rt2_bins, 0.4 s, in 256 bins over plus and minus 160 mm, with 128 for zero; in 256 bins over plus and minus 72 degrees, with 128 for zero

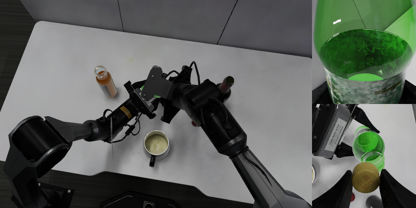R 344 -12 267, 38 32 -87, 92 -25 31, 30. L 411 37 121, 82 -53 -21, -57 -71 -42, 60. Camera 99 -23 864, 33 6 -94, 17 -98 0

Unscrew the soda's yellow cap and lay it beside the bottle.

0 118 120 134 101 116 183 255 135 114 124 104 156 132 205
